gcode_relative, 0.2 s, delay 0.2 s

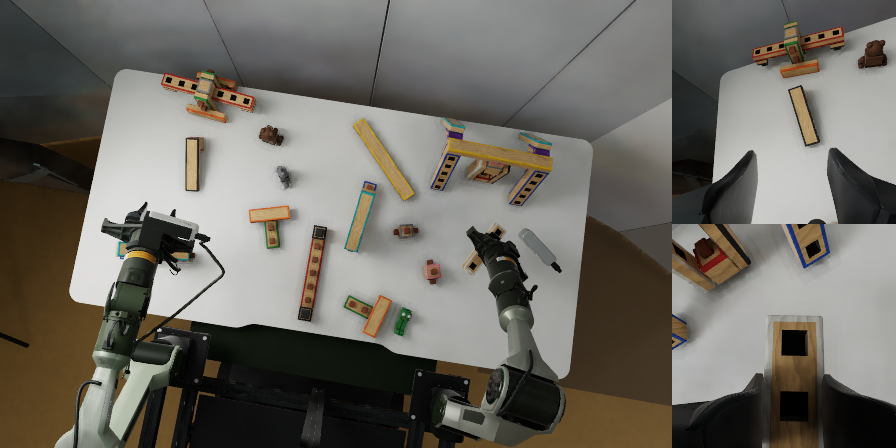R 368 -351 94, 51 -3 -86, -46 -85 -25, 31. L 288 339 261, 74 17 -65, -5 -95 -31, 46. Camera 210 -23 1295, 11 2 -99, 18 -98 0

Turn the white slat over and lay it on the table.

T1 G91 G1 X1.4 Y19.9 Z12.9 A4.3 B-0.5 C-0.1 S0.0
T2 G91 G1 X9.8 Y-13.2 Z5.6 A1.9 B-2.8 C-4.6 S45.9
